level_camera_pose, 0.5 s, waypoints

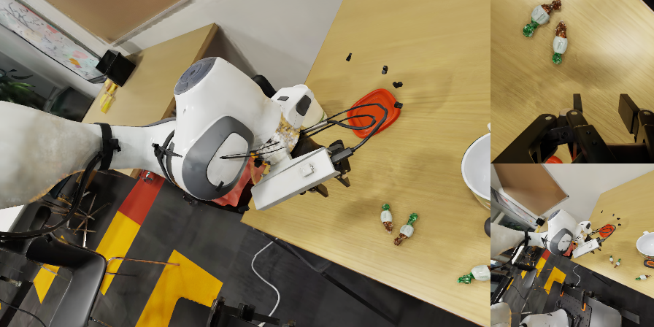R -225 501 340, 1 100 -2, -100 1 -6, 42. Camera 604, -53 60 60, 74 67 0
R444625335501600498400501494042

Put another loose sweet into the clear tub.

R453632327499600500400499495042
